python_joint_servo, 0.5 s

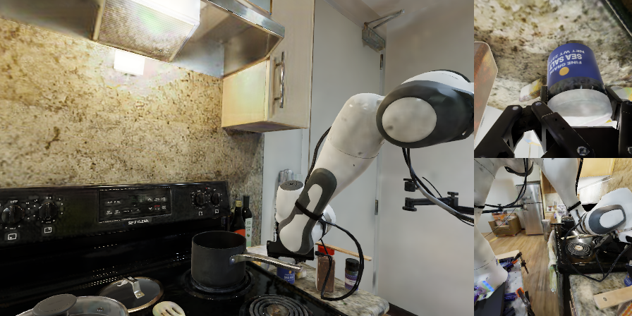R joints 9 36 -38 -118 1 166 54, 573 -356 65, 14 -43 -89, 96 28 1, 65. Camera 342 505 439, 46 -89 1, -89 -46 4
arm.servo_j([0.158, 0.629, -0.663, -2.059, 0.010, 2.889, 0.950])
arm.gripper.move(0.065)

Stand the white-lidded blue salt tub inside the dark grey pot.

arm.servo_j([0.330, 0.372, -0.790, -2.087, -0.136, 2.709, 0.886])
arm.gripper.move(0.026)
